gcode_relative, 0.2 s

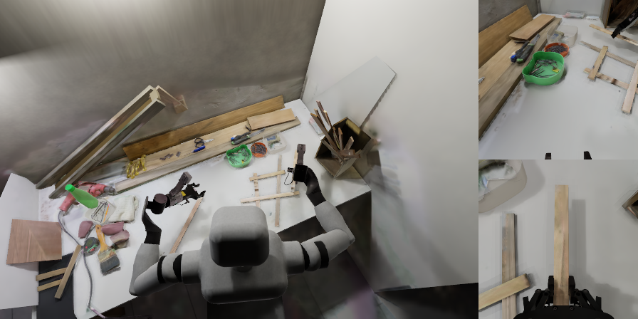R 516 -348 54, 51 -15 -85, -28 -96 0, 18. L 422 184 118, 48 -64 -59, -80 -60 -1, 45. Camera -118 2 1311, 51 -3 -86, -9 -100 -2

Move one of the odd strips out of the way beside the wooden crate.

T1 G91 G1 X5.1 Y-3.5 Z-0.3 A0.0 B0.0 C-0.8 S5.0
T2 G91 G1 X3.4 Y-11.9 Z-1.8 A0.2 B0.0 C-1.4 S43.9
